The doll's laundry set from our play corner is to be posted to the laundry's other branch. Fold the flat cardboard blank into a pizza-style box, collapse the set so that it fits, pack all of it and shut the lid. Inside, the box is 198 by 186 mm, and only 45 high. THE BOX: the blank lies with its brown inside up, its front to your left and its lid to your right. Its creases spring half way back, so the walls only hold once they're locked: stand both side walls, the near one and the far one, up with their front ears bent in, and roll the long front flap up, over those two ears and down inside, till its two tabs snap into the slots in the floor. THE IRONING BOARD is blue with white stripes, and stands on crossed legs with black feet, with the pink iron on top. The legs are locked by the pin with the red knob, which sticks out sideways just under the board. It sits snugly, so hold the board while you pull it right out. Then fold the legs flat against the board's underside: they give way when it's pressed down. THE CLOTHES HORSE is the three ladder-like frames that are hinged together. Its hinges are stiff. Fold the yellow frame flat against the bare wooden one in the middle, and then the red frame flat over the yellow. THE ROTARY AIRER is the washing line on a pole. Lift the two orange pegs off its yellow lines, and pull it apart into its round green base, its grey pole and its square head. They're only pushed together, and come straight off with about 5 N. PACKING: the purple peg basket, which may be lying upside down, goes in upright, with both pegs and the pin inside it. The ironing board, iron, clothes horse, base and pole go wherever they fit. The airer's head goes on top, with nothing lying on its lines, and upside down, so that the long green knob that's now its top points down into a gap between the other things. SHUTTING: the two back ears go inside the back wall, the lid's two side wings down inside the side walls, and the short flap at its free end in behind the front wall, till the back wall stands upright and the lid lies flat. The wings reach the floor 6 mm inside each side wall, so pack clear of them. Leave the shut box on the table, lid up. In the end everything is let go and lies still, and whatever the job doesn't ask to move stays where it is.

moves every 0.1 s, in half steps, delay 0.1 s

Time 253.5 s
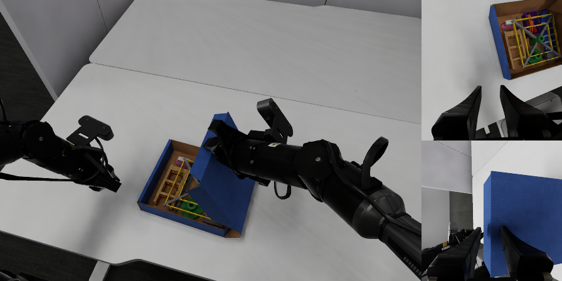C554 R499616337439559553558579480032 L444643336526595517584487447033

R450546536497502484489 L512522548464486492506
R452552535499504482489 L514522552462486491505
R463542530500506485494 L512518540469488493500
R465548529500506487490 L513520544466486491505
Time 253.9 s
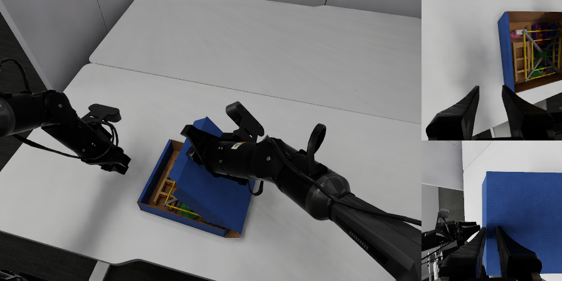C554 R490626340444566550566572478018 L445647346528596504587477457039

R463554530500504485491 L515522550462484491505
R471540529501504489500 L512516540469486493500
R471546528500504487491 L507508517479492494500
R466554527500502485491 L504502499486496496500
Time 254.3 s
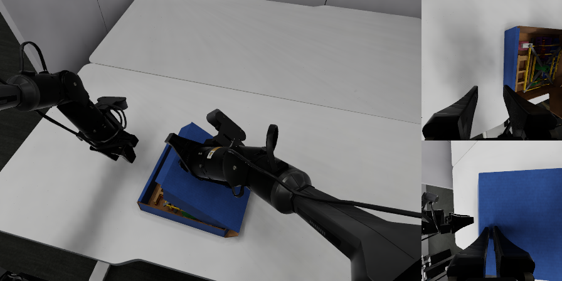C554 R485635342451572548572565475004 L447650354530595492589469467044

R466562527499504484500 L503500495491498497500
R468564524499502484500 L503500497493498498500
R479542519501502489500 L503500497493498498500
R484536517500502492500 L501500498495498497500
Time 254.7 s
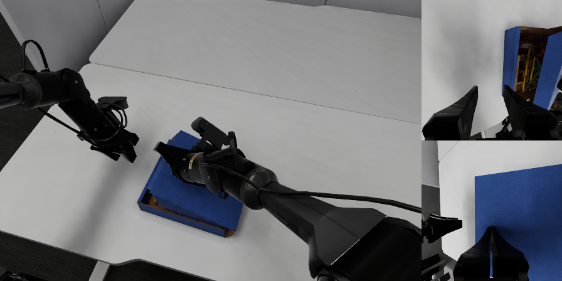C554 R480644344458578547577558473000 L447650354531595490589468468044

R484534515500502492500
R486532515500502492500
R488532510500500494500
R490528509498500494500
